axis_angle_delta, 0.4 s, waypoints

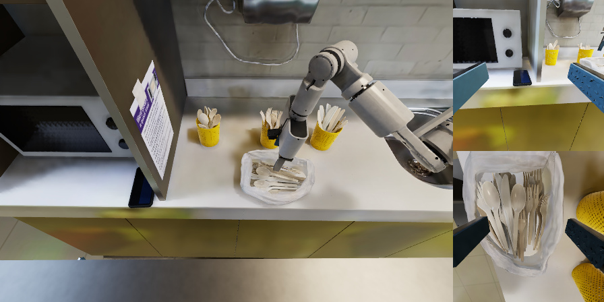R 484 -169 123, 3 11 -99, 98 -17 1, 94. L 159 280 136, 100 -9 1, -9 -100 0, 94. Base. Head 0 52. Camera 60 -1 681, 62 0 -78, -1 -100 0

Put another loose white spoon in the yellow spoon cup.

right position: -0.4 -1.7 0.1; rotation: -0.80 0.47 0.37 1.9; gripper: 9.4
left rotation: 0.06 -0.43 -0.90 0.1
base: 0.0 0.0 0.0
